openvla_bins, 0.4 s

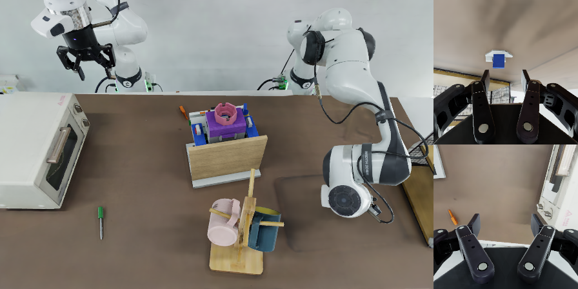R -356 -200 800, -3 60 80, -99 9 -10, 72. L 482 170 897, 56 12 82, -55 -69 47, 50. Camera 884, 2 -58 -81

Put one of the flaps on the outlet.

128 128 128 128 128 128 209 129 129 128 128 127 128 145
